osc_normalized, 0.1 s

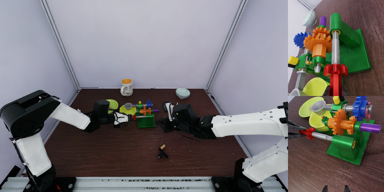R 256 -87 136, 59 58 -56, 48 -81 -33, 20. L 324 86 95, 43 -81 -40, -74 -6 -67, 14. Camera -171 6 665, 77 -1 -63, 0 -100 1

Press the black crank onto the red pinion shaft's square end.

[0.000, 0.000, 0.000, 0.000, 0.000, 0.000, 0.60, 0.001, -0.015, -0.003, 0.000, 0.000, 0.000, 1.00]
